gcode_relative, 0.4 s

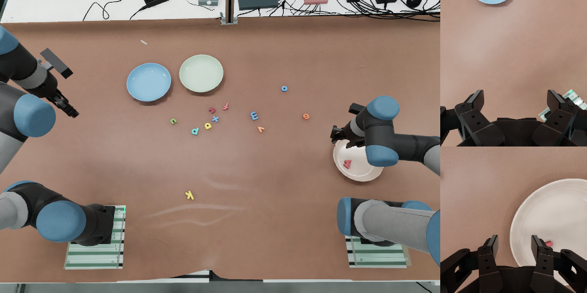R 303 -418 81, 0 0 -100, -37 -93 0, 46. L 337 522 332, 0 2 -100, -68 -73 -2, 85. Camera -50 36 1046, 33 2 -94, 0 -100 -2

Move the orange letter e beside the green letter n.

T1 G91 G1 X82.9 Y55.1 Z-9.2 A0.0 B0.1 C0.0 S45.8
